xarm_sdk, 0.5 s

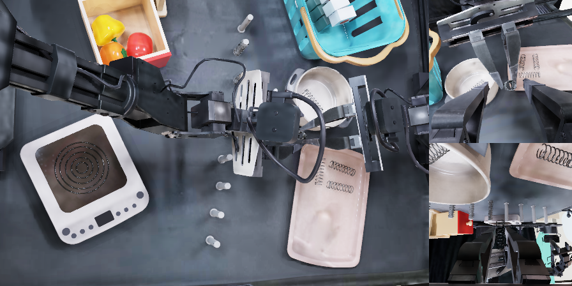R -44 -101 95, -10 82 -56, -99 -12 0, 14. L -41 -66 126, -3 -94 -34, -99 8 -12, 41. Camera -120 202 715, 10 -22 -97, -3 -97 22
right.set_servo_cartesian([-43.6, -101.1, 95.2, -179.8, 56.1, -82.8])
right.set_gripper_position(200)
left.set_servo_cartesian([-40.6, -66.1, 126.1, -159.9, -68.7, -113.2])
left.set_gripper_position(584)

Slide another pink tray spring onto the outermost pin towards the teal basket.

right.set_servo_cartesian([-40.8, -90.7, 104.4, -180.1, 56.2, -83.6])
right.set_gripper_position(0)
left.set_servo_cartesian([-43.5, -67.2, 126.1, -159.2, -68.7, -114.0])
left.set_gripper_position(586)
